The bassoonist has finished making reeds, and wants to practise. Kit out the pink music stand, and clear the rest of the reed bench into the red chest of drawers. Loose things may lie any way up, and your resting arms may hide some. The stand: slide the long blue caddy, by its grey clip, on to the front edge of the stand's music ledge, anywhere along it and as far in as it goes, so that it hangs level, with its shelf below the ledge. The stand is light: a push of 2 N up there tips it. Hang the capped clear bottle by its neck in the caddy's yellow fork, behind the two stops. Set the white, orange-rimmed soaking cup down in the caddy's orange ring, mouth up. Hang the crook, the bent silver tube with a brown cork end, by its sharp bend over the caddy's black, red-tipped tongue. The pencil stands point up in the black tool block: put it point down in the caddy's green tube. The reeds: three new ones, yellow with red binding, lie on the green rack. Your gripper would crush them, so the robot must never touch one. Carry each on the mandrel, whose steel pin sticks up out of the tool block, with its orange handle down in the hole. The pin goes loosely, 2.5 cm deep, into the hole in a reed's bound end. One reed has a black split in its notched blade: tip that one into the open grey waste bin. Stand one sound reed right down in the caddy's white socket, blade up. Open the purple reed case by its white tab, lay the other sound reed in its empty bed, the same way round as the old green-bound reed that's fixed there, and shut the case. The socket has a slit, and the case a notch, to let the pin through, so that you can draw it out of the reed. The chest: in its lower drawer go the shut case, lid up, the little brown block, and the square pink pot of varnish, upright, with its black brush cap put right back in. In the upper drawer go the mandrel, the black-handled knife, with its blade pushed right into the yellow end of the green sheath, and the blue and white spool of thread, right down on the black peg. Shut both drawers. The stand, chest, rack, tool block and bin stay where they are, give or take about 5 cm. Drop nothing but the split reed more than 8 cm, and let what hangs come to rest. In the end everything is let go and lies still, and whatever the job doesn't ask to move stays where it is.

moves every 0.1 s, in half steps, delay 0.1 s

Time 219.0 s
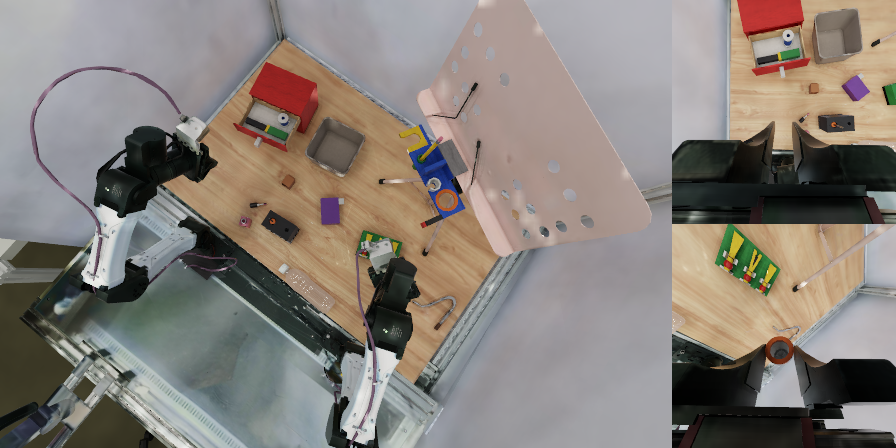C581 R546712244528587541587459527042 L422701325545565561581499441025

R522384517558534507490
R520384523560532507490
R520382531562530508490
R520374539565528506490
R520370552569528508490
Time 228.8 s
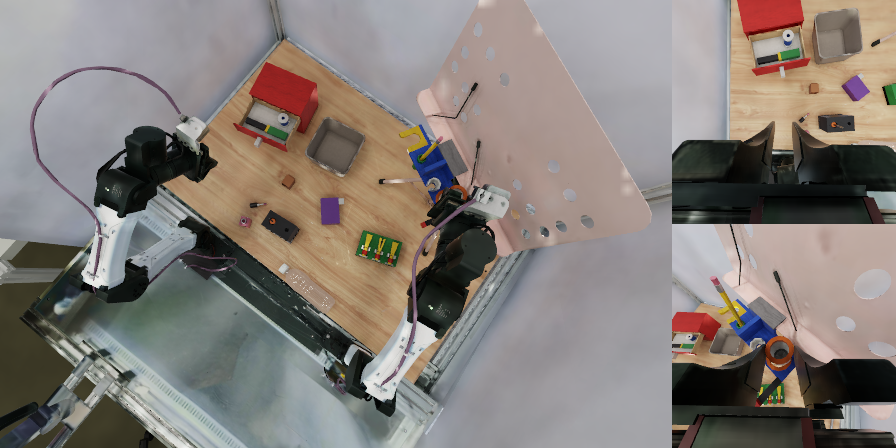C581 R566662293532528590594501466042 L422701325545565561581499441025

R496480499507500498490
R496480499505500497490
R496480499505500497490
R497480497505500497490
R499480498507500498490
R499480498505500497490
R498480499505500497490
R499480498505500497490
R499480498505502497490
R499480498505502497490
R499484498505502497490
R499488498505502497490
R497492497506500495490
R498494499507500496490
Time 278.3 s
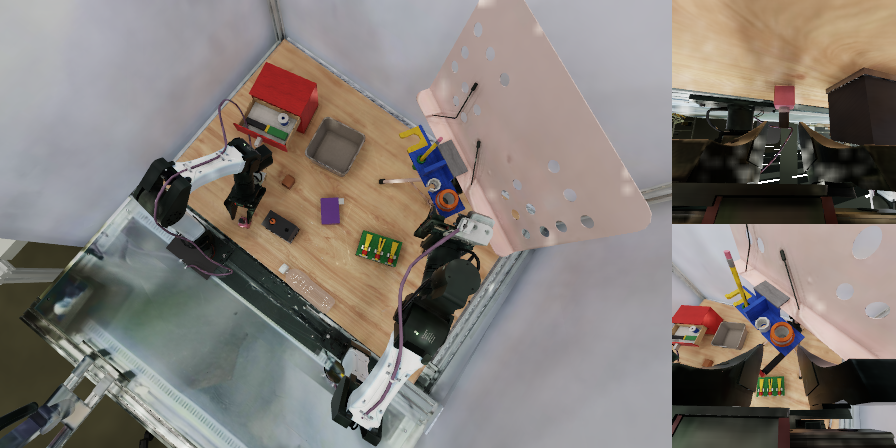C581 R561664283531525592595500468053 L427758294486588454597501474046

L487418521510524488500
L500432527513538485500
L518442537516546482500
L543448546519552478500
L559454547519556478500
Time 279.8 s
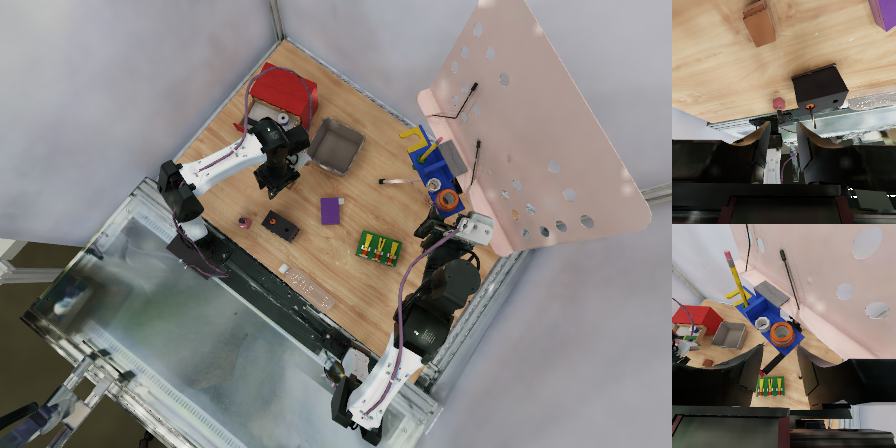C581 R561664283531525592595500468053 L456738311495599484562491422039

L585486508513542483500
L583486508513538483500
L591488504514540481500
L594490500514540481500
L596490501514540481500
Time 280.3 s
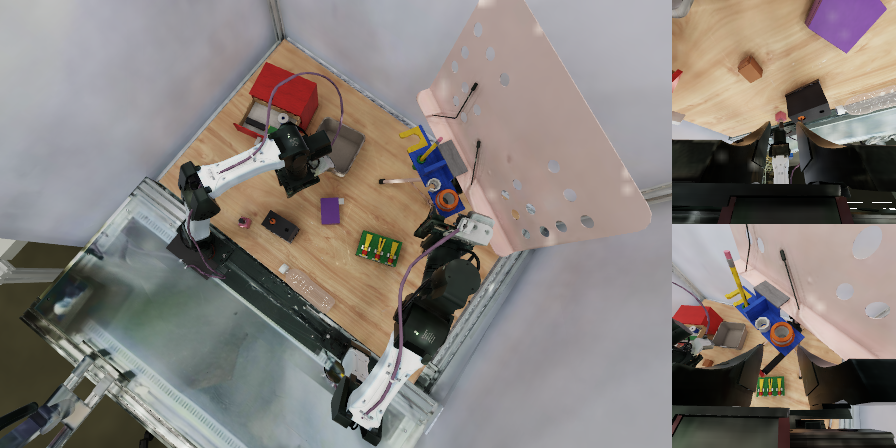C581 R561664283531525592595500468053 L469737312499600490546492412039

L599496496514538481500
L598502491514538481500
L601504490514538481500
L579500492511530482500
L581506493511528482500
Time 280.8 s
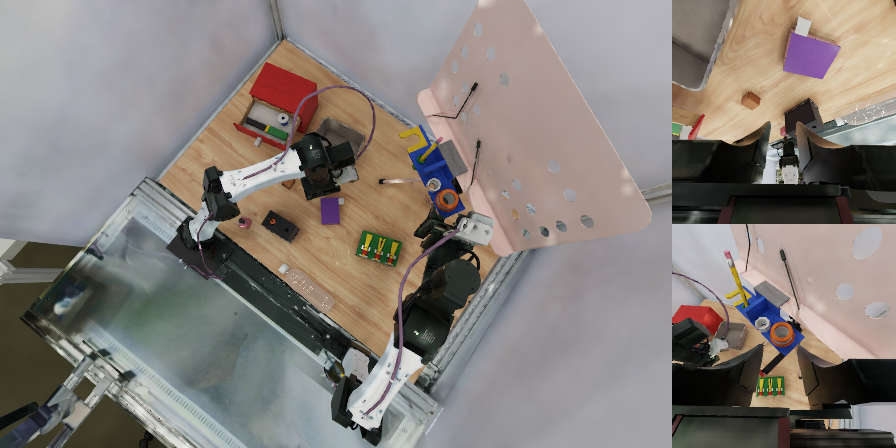C581 R561664283531525592595500468053 L485739310505600496527494404039

L581514493511526482500
L600520494512528481500
L586516492509526482500
L579522494509522484500
L565522498506518485500
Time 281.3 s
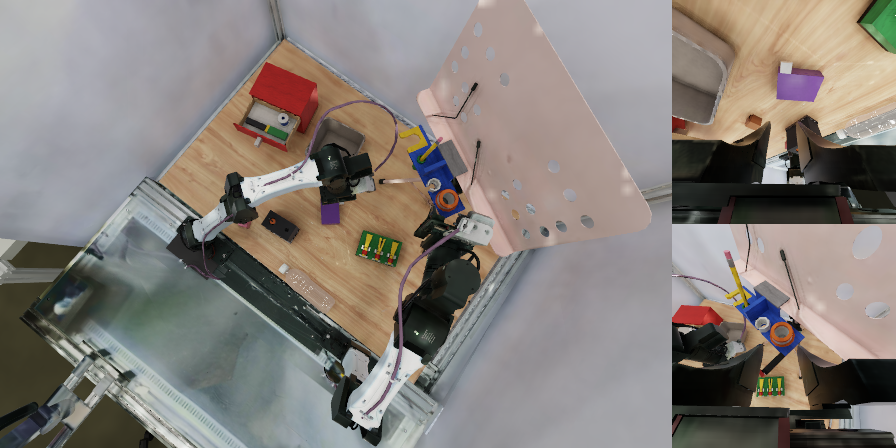C581 R561664283531525592595500468053 L497745308509600498516496401039

L565522505507516483500
L560520503507514483500
L550518500506512485500
L547512497506510485500
L542512498506510485500
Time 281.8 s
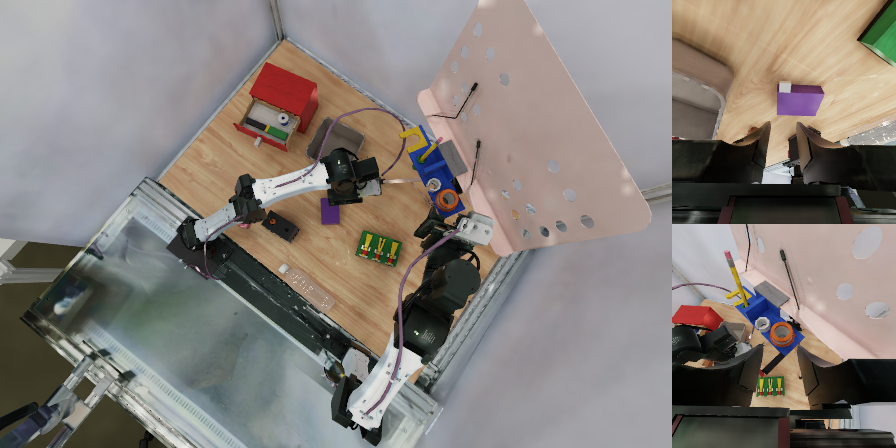C581 R561664283531525592595500468053 L502751309510599498512497401039

L538514497506510487500
L534518497505510489500
L530518496505510489500
L530518496505510489500
L530516496505508489500
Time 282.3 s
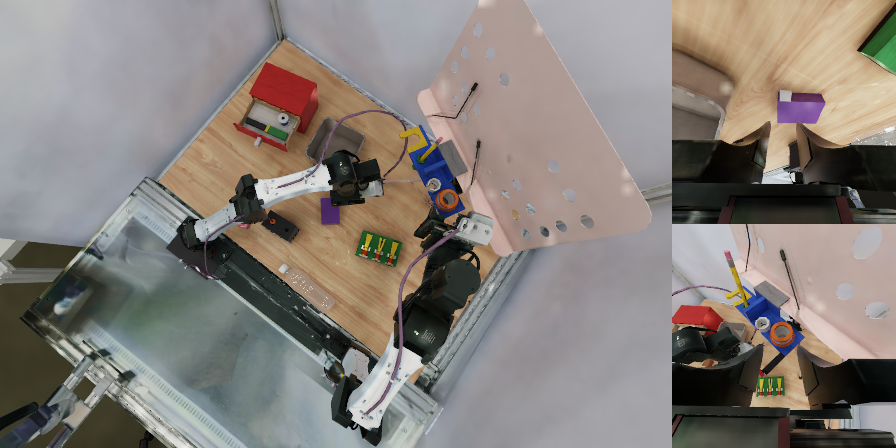C581 R561664283531525592595500468053 L504756309511599498511497401039

L532498497506508487500
L532492497506508487500
L527490493505508489500
L527490493505508489500
L527490493505508489500
L526490495505508489500
L526490495505508489500
L526490495505508489500
L526490495505508489500
L526490495503508488500
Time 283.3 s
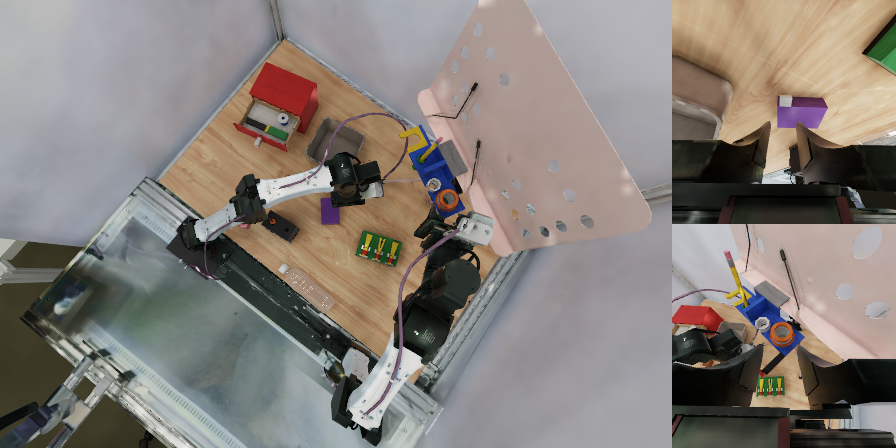C581 R561664283531525592595500468053 L505757309512599499511498401039

L524490495503508490500
L518490497502506492500
L515490500502504492500
L514490502502502492500
L512490501502502494500
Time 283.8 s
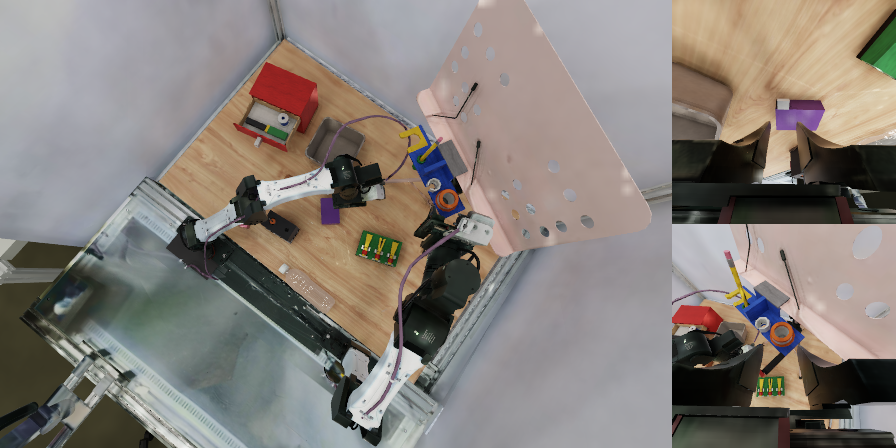C581 R561664283531525592595500468053 L507757308514599500509498400039

L510490501
L508490500
L508490500
L508492500
L508492500
L508492500
L508492500
L508492500
L508492500
L508492500
L504496499
hold
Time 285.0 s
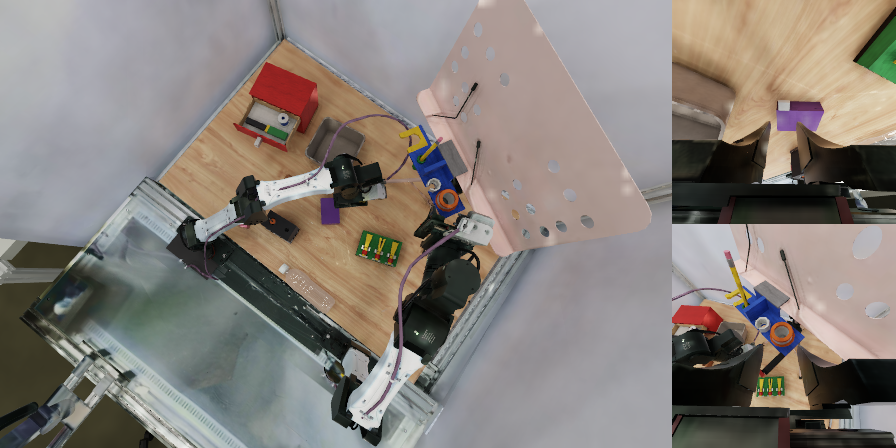C581 R561664283531525592595500468053 L508756309516599500508499400039

hold
L496506499
L494506498499500502500
L494506498
L494504498
L494504498
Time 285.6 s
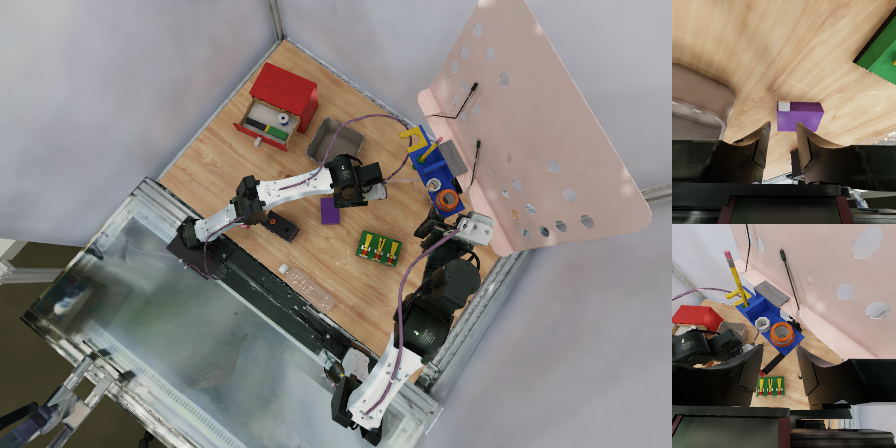C581 R561664283531525592595500468053 L508756309516599500508499400039

L494504498
L496502499
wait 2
L500496500
L502494499501500498500
L502494499
L502494499
L502494501
L502494501
L502494501
L502494501
L502494501
L502494501
L502494501
L502494501
L502494501
L502494501
L502494501
L502494501
L502494501
L502494501
L502494501
L502494501
L502494501
L502494501
L502496501
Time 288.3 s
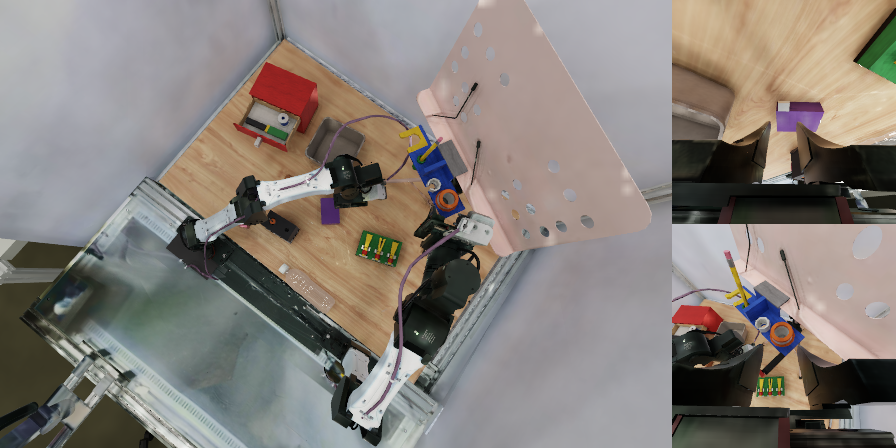C581 R561664283531525592595500468053 L508757309516599500508499400039

hold
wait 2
L504516499500502500500
L508528500
L510538501500504500500
L506540500
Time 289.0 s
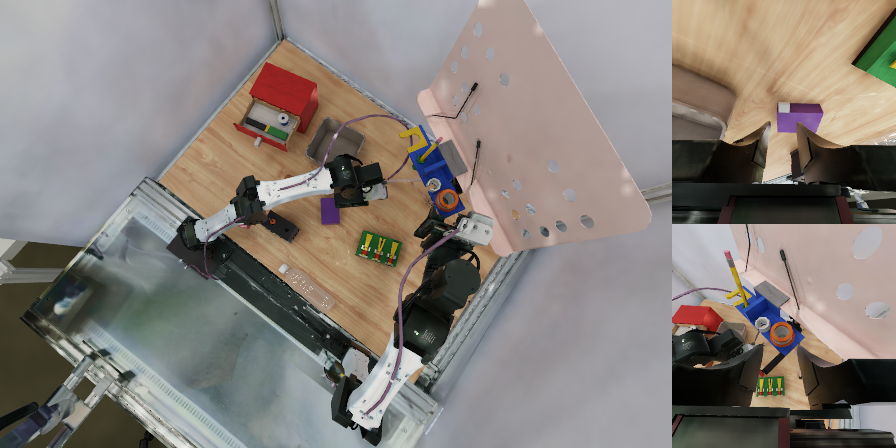C581 R561664283531525592595500468053 L509756309518598501508499400039

L502546499499504504500
L499548498498504506500
L501550496498504506500
L499552496498504508500
L499550496498504508500
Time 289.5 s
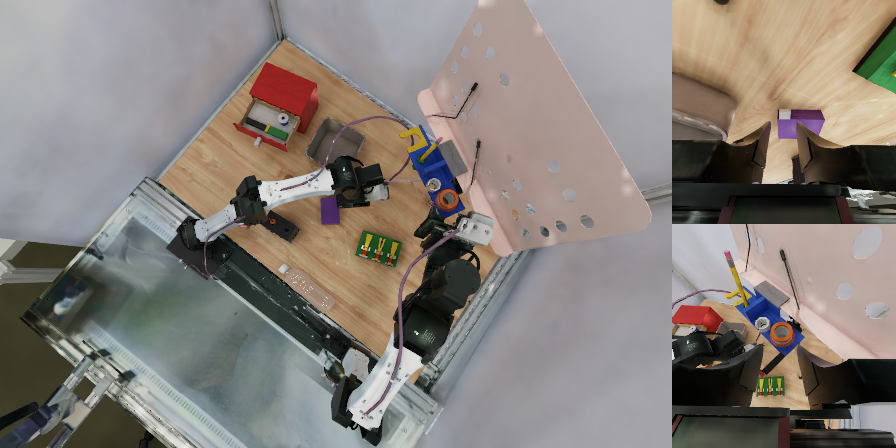C581 R561664283531525592595500468053 L511759309520598501506500400039

L495556496497504510500
L495560496497502510500
L492556498497502510500
L490552497497502510500
L490550497497502510500
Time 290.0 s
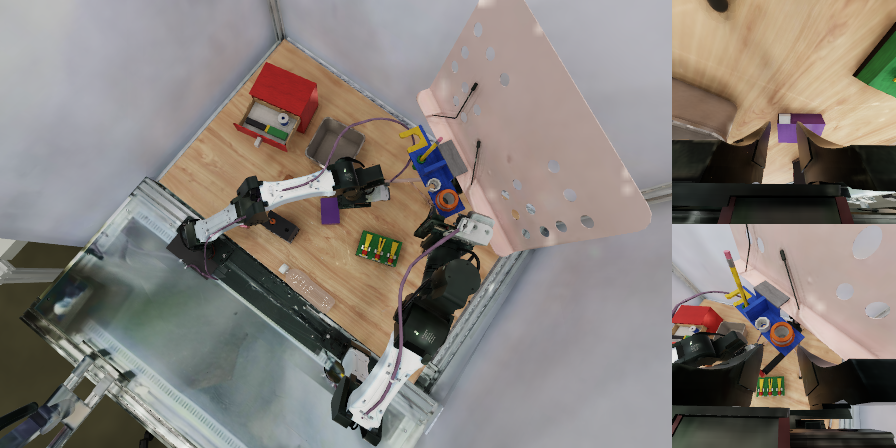C581 R561664283531525592595500468053 L512760309521598501506500400039

L488546497497502510500
L488544497497502510500
L488544497497502510500
L488542497497502510500
L488540497497502510500
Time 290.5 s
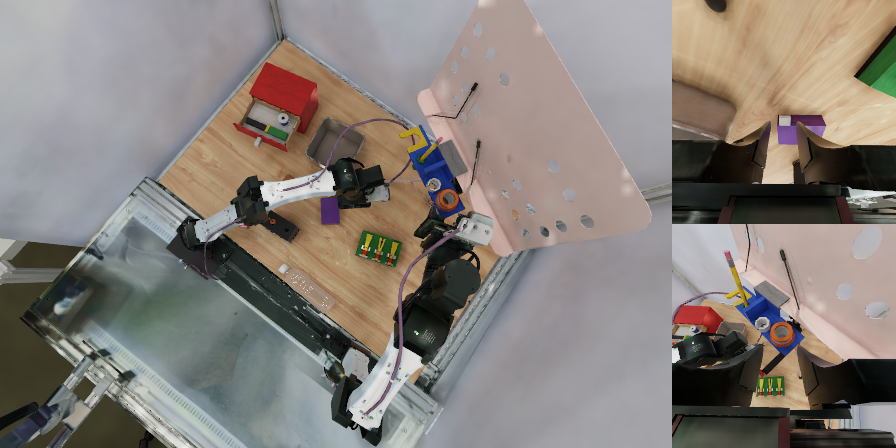C581 R561664283531525592595500468053 L512761309521598501505500400039

L488542497497502510500
L488540497497502510500
L488542497497502510500
L488542497497500510500
L488540497497500510500
L487540494497502510500
L487540496497500512500
L487540496497500512500
L488540497497500510500
L488538497497500510500
L488538497497500510500
L488538497497500510500
L488538497497500510500
L488538497497500510500
L488536497497500510500
L490530497498500508500
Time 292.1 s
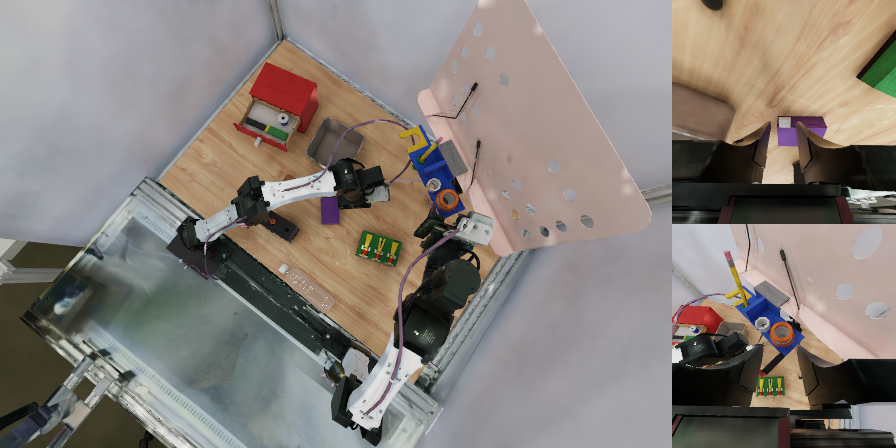C581 R561664283531525592595500468053 L512763309519598501505500400039

L494516498
L498504499
hold
hold
hold
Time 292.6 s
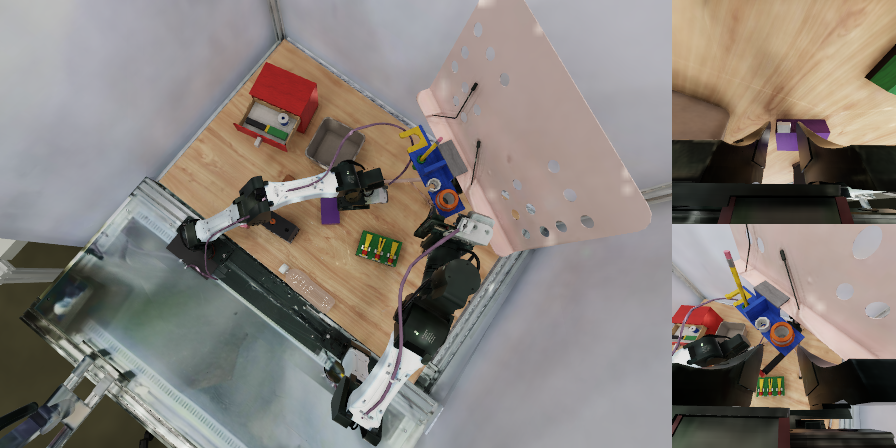C581 R561664283531525592595500468053 L511766309516599500505499400039

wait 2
L500496500
L500496500
L500496500
L500494500
L502494501
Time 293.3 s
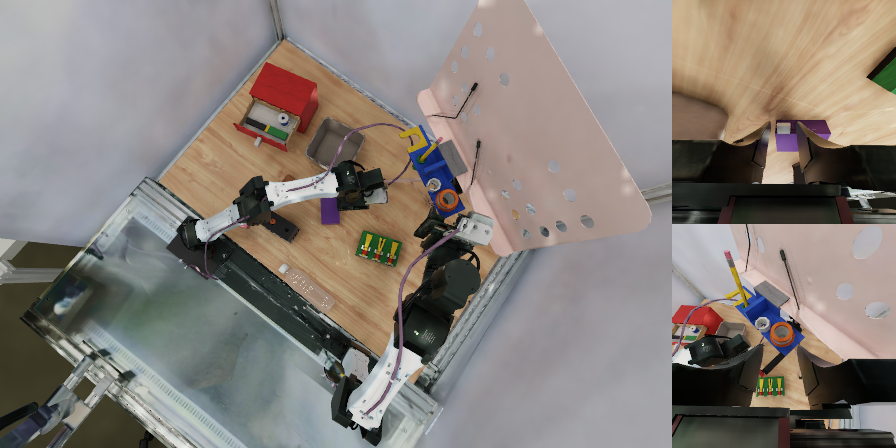C581 R561664283531525592595500468053 L510767309516599500505499400039

L502494501
L502492501
L502492501
L502492501
L502492501
L502492501
L502492501
L502492501
L502492501
L502492501
L502492499
L502492501
L502492501
L502492501501500498470
L502492501501500498470
L502494501501500498479
L502492501500500500490
L502492501500500500490
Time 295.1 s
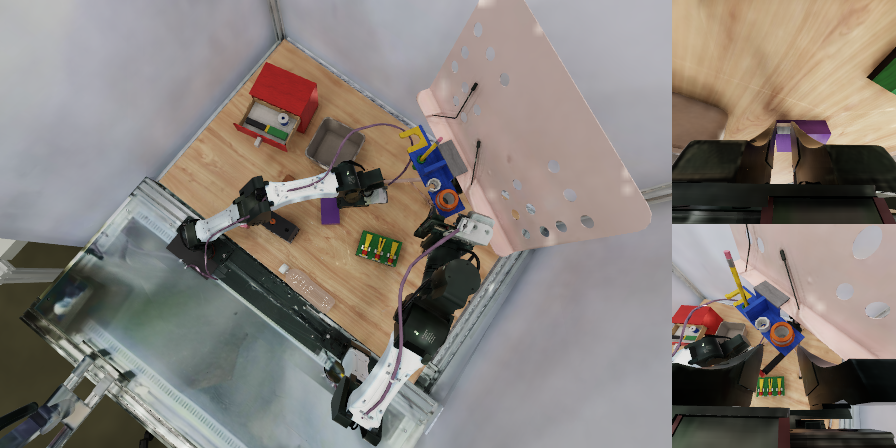C581 R561664283531525592595500468053 L510767309516599500505499400020

L502492501501500498490
L502486501500500487490
L500482500500500479490
L500476500501500469490
L505470504502500463490
L515464506502500457490
L522458509501502452490
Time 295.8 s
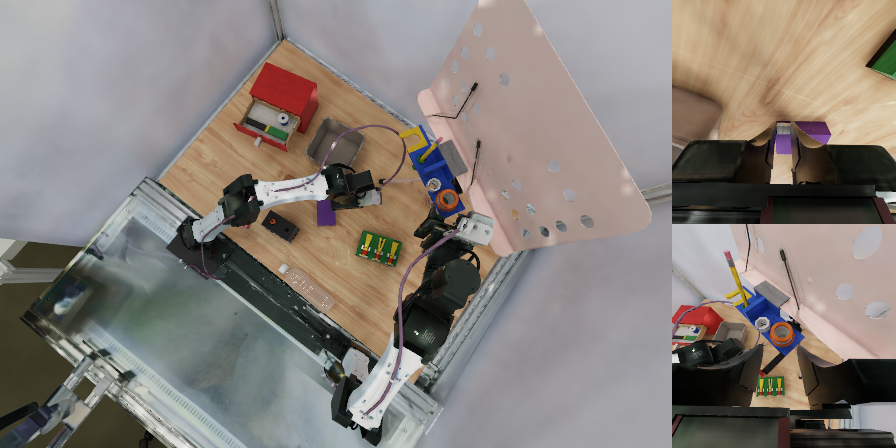C581 R561664283531525592595500468053 L507767307524597501505500400020

L526452512503502449490
L527448514501500448490
L525446514501500446490
L525448514501500446490
L521448514501502448490
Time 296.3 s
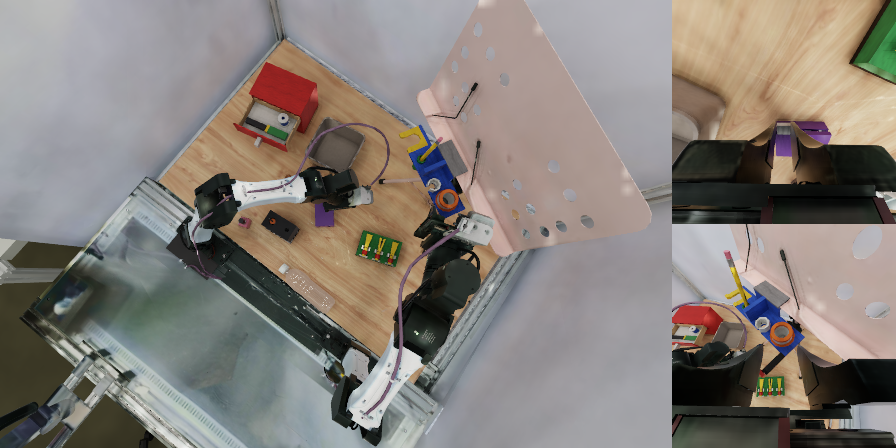C581 R561664283531525592595500468053 L506763306545589502505499400020

L519450514503502449490
L517450513503500449490
L514450515503500449490
L511452514502500451490
L508454515501500452490
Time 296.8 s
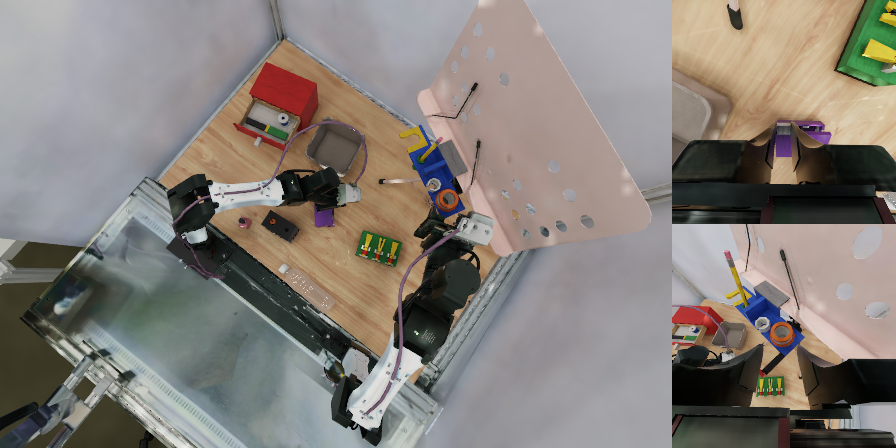C581 R561664283531525592595500468053 L505758306566575502504499400020

L506456514503500453490
L502458513503500453490
L500460515503500453490
L498460514503500453490
L496462513503500455490
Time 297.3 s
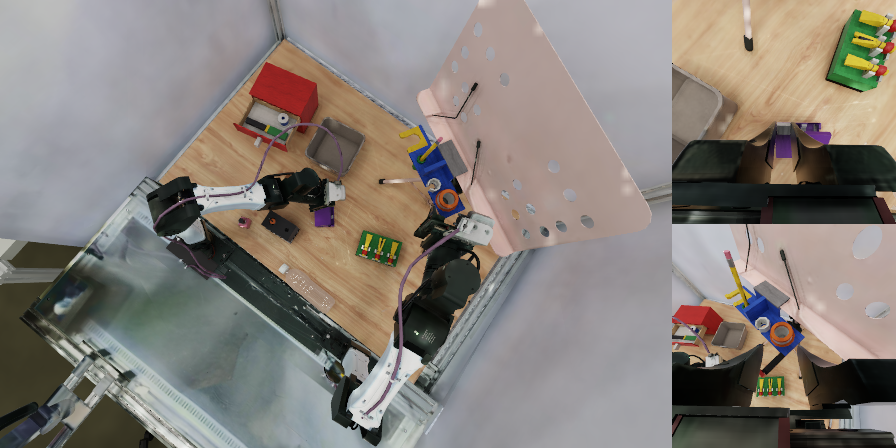C581 R561664283531525592595500468053 L503754306582557502503499400020

L494464513503500455490
L492466514503500455490
L490466514503500455490
L486468513503498455490
L484470512502498457490
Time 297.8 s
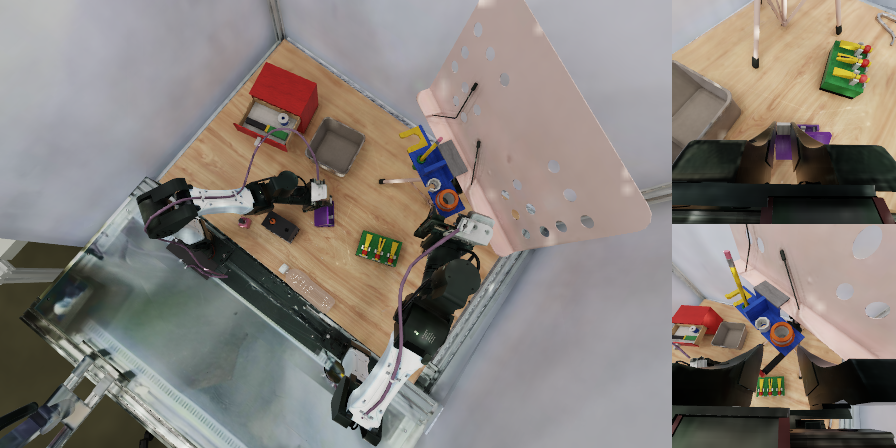C581 R561664283531525592595500468053 L500751306594535502503498400020

L490474514503498468490
L490478514502498471490
L492480512502500471490
L490480512502500471490
L488480511503500470490
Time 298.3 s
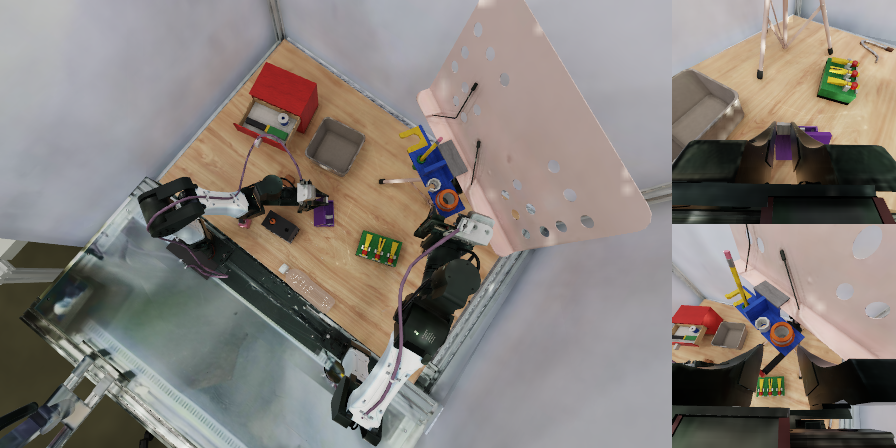C581 R561664283531525592595500468053 L497748306598518503503499400020

L486482511503500470490
L488484511502498471490
L492486512502498480490
L497490512501498488490
L499492512502498492490
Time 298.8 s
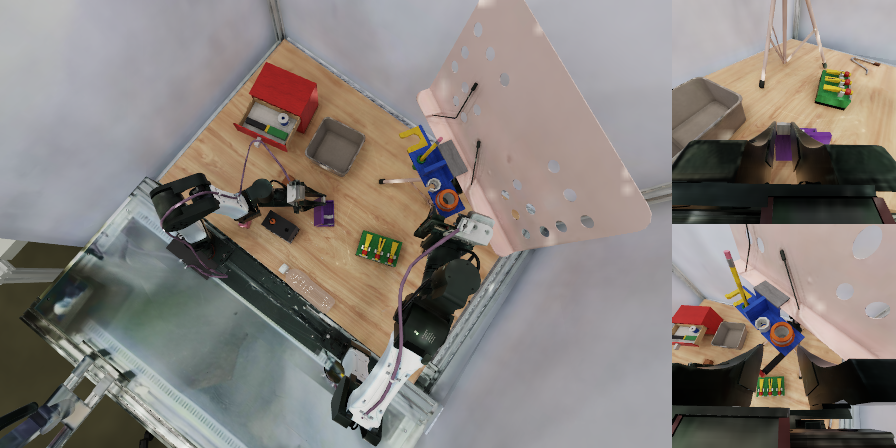C581 R561664283531525592595500468053 L495747306600504503503499400020

L499492512
L499492512
L499492512
L499492512
L499492512
L499492512
L499492512
L499492510
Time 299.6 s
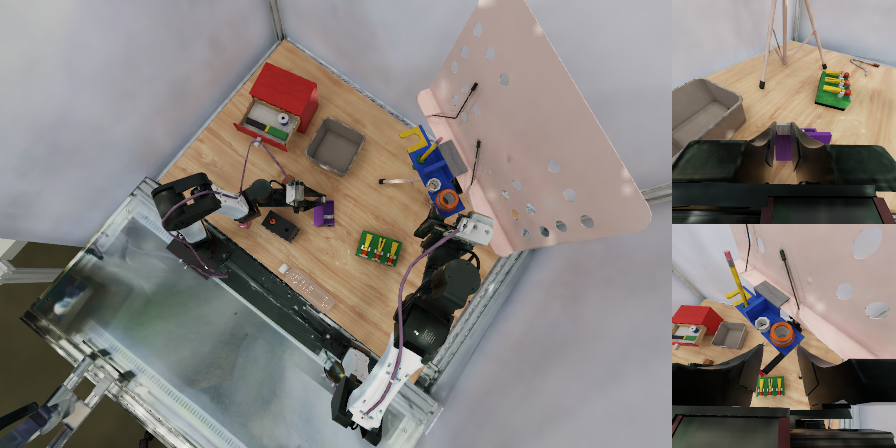C581 R561664283531525592595500468053 L495747306600503503503499400020

L500492508
L501494504
L501494502
L501494502
L503494503
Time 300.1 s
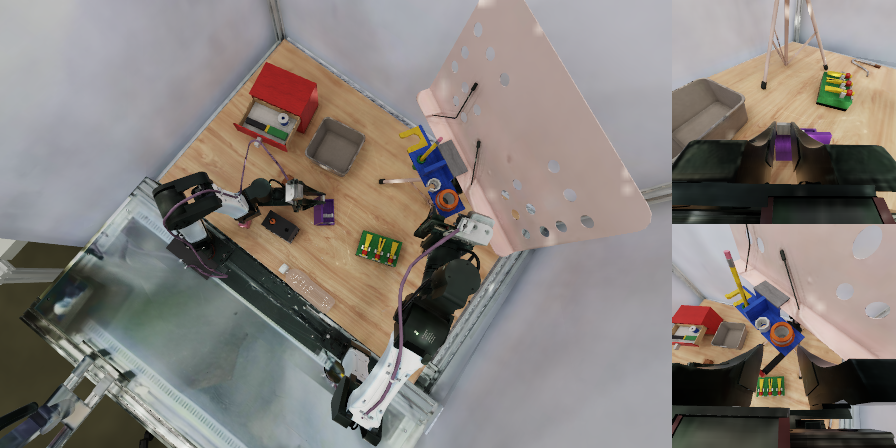C581 R561664283531525592595500468053 L494747307600502503503499400020

L503494503
L503494503
L501494502
L501494502
L501494502
L501494502
L501494502
L501494502
L501494502
L502494501
L502494501
L502494501501500498523
L502494501501500498523
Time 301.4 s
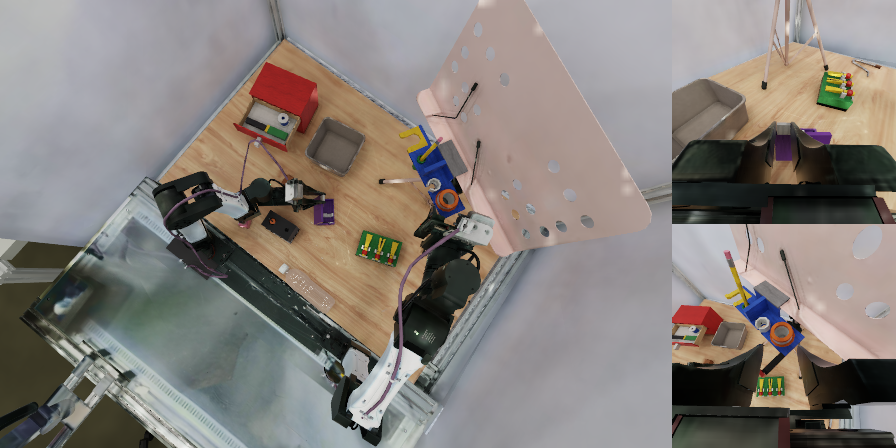C581 R561664283531525592595500468053 L494747308600502503503499400021

L502496501501500498520
hold
hold
hold
hold
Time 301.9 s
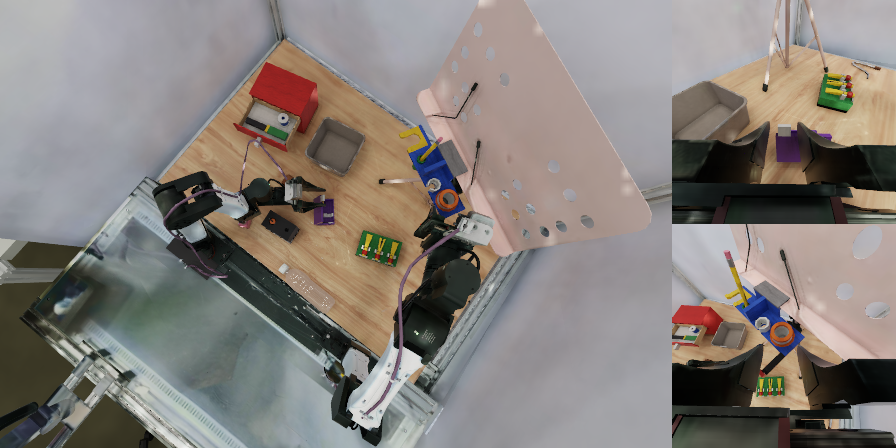C581 R561664283531525592595500468053 L494746308600501504504500400042

L486502498
L470502497
L448498493497500503500
L435488487497502503500
L449464468492498514500
L472444452484496525500
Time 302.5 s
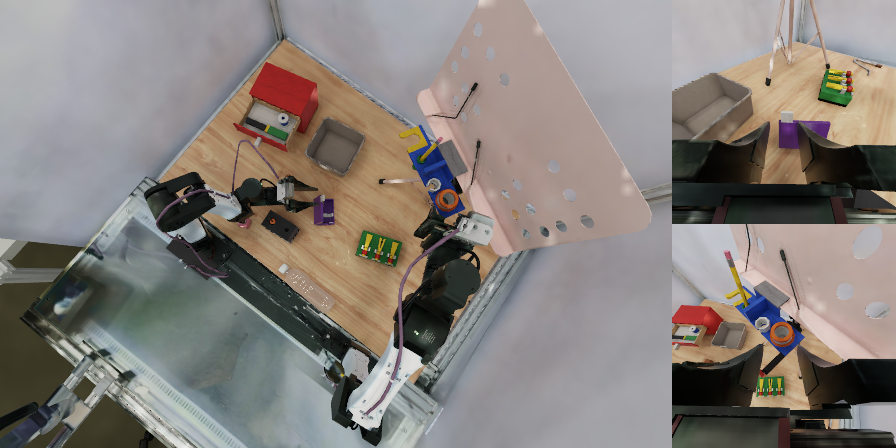C581 R561664283531525592595500468053 L486745308600502506506499400042

L474444438482492532500
L467466436479490542500
L445506446477486550500
L426530455477482556500
L419532457480484553500
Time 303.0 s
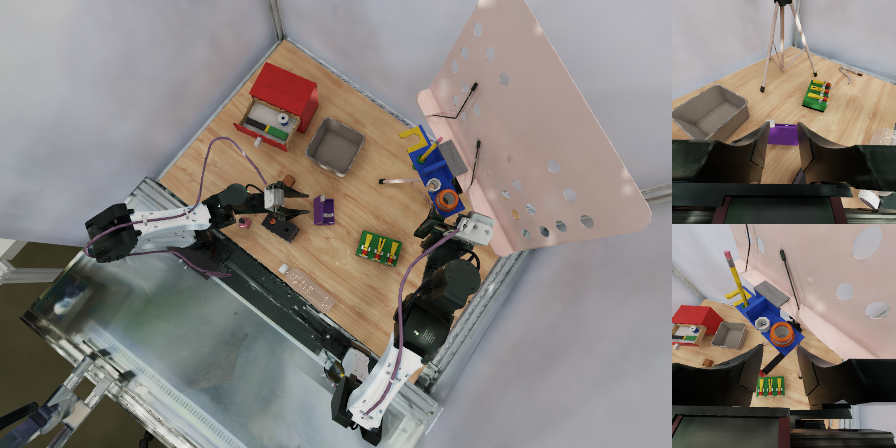C581 R561664283531525592595500468053 L481728298599509508508497400042

L412526460484484547500
L406520464488486542500
L403522467489486538500
L398522470491488537487
L395524473494488536487
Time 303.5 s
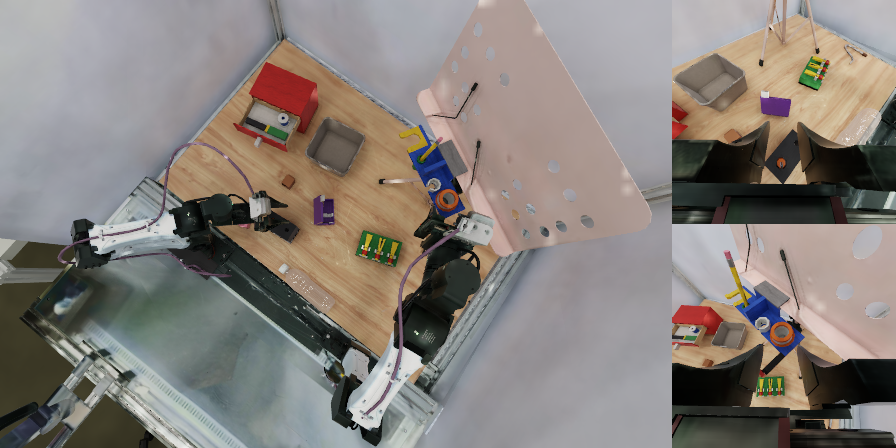C581 R561664283531525592595500468053 L467727291595528513516495401040

L397524476494490534490
L399526481497490530500
L408526486496492528500
L420526489497492526500
L429522492498494522500
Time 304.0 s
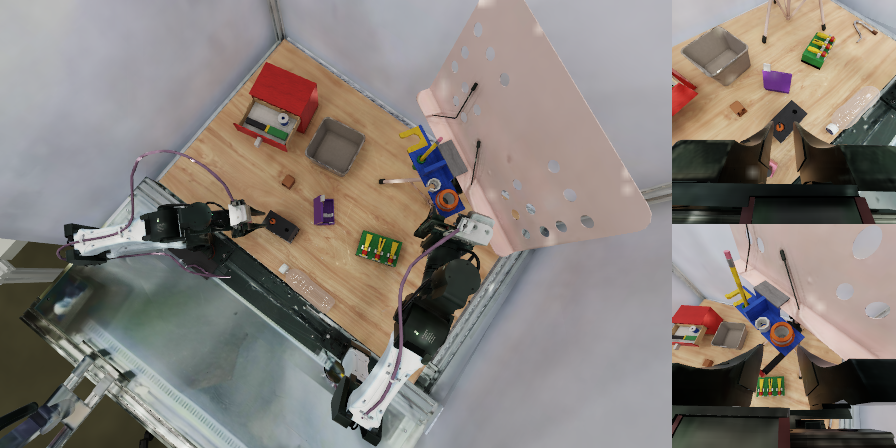C581 R561664283531525592595500468053 L451729287591539517520497402029

L440514491499494516500
L454506493499496512500
L474508497498496508500
L489508501498496506500
L499508502
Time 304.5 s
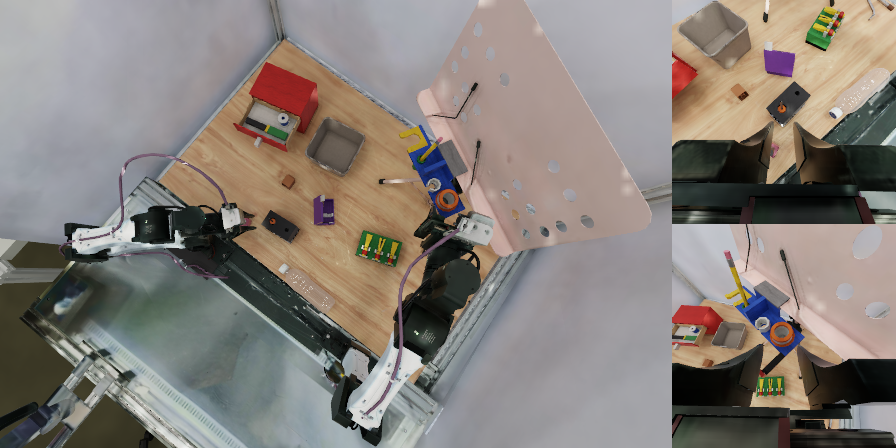C581 R561664283531525592595500468053 L444732286587545518521499402029

L503512503
L507516504497496503500
L511520505
L507520504498498506500
L506516502
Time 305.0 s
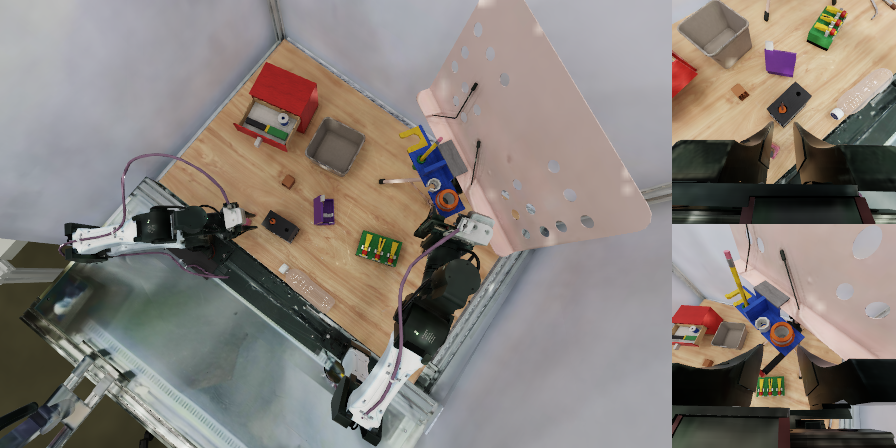C581 R561664283531525592595500468053 L444733287587546519522499403029

L502508499
L502508499
L501508498
L501508498
L501508498
L501508498
L501508498
L501508498
L501508498
L501508498
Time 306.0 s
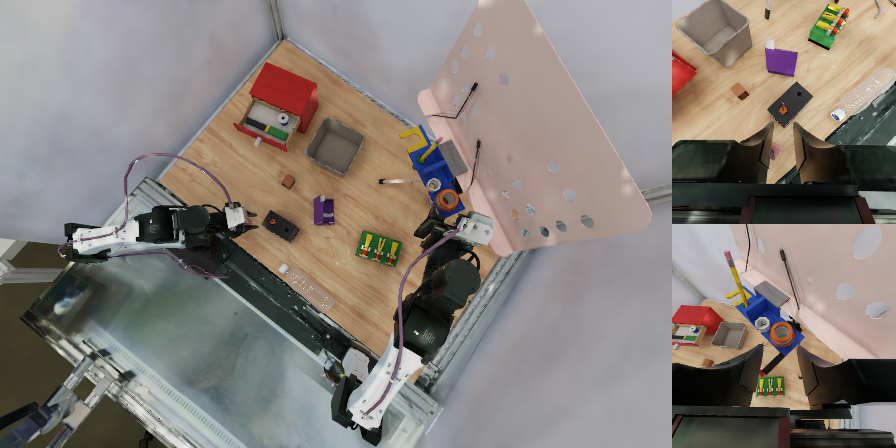C581 R561664283531525592595500468053 L445734287586547520523499403029

L499508498
L498506499
hold
hold
hold
